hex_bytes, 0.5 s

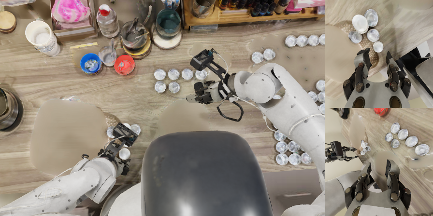R 91 1203 228, -71 70 0, 58 59 56, 42. L -129 1288 50, 19 94 28, 82 1 -57, 42. Camera 1342, 0 99 16, 100 0 0

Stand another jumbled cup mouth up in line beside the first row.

800800800800800800A448027EA968800800800A6E
